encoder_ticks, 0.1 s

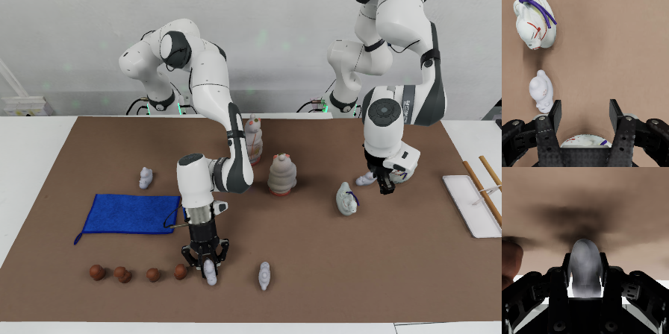R joints 57 55 -43 -88 71 166 147, 785 -144 19, 65 12 -75, -17 99 1, 35. L joints -29 5 12 -118 21 116 -117, 541 395 118, -4 35 -94, 99 10 -1, 58. Camera 1036 -40 875, -59 2 -80, 1 100 2
2693,2679,1561,1043,2858,3936,3722,35,1717,2101,2186,705,2286,3367,714,58

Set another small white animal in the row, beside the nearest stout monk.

2687,2683,1561,1049,2868,3942,3712,0,1717,2101,2186,705,2286,3367,714,58
